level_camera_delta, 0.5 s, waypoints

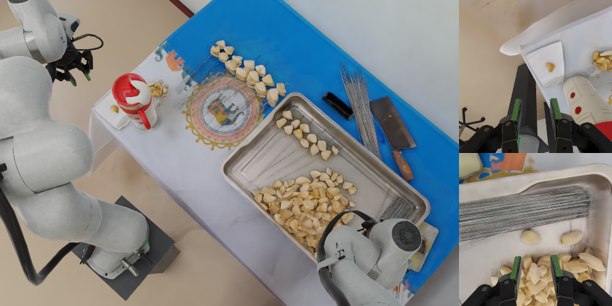R 395 1271 60, 1 100 0, -76 0 -65, 42. L -460 1166 554, 7 98 -16, 92 0 39, 41. Camera 1363, 0 97 26, 100 0 0

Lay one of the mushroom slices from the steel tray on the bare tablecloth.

R506583509500504501501 L500500500500500500501
